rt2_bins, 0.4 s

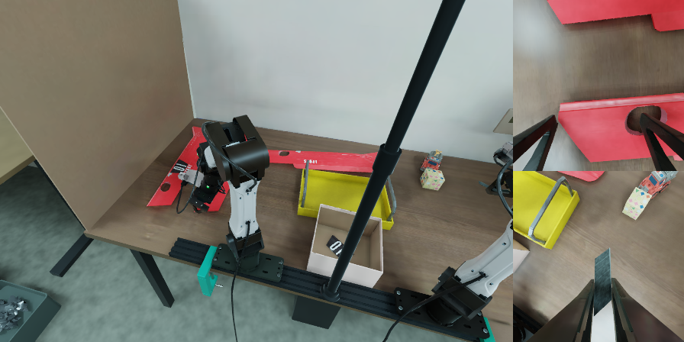R 287 -370 225, 42 27 -87, 53 -85 -1, 16. L 186 471 35, 7 38 -92, 100 -5 5, 93. Camera -355 126 725, 72 20 -67, 27 -96 0

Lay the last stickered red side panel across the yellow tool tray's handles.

0 128 128 128 128 128 128 254 126 160 165 134 121 133 0
